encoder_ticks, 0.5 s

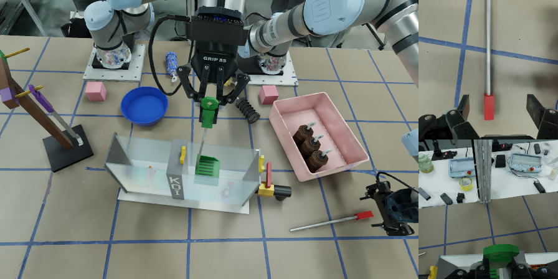R joints 122 -73 74 -125 -114 31, 615 32 435, 64 -8 -77, -12 -99 0, 23. L joints -66 -133 -63 -80 88 -256, 728 541 114, -9 -7 -99, -98 -18 10, 74. Camera 874 6 796, -50 7 -87, 2 100 7
3431,1217,2893,627,752,2403,23,1294,538,1328,1136,3051,-870,74

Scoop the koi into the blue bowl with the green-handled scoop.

3435,1228,2947,567,746,2404,0,1294,538,1328,1136,3051,-870,74
